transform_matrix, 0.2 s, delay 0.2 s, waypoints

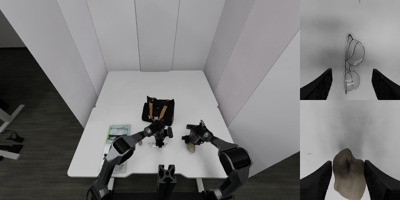R 312 -235 78, 15 -2 -99, -14 -99 0, 51. L 325 -18 71, 6 -6 -100, -100 -7 -6, 62. Camera -126 27 973, 69 2 -72, 1 -100 -2
right matrix: 0.980 -0.138 0.145 0.312 -0.136 -0.990 -0.022 -0.235 0.147 0.002 -0.989 0.078; gripper: 0.051
left matrix: 0.066 -0.996 0.063 0.325 -0.995 -0.070 -0.065 -0.018 0.069 -0.059 -0.996 0.071; gripper: 0.062

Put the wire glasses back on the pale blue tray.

right matrix: 0.980 -0.137 0.144 0.312 -0.134 -0.991 -0.027 -0.235 0.147 0.007 -0.989 0.078; gripper: 0.041
left matrix: 0.075 -0.997 0.030 0.325 -0.996 -0.076 -0.035 -0.033 0.037 -0.027 -0.999 0.038
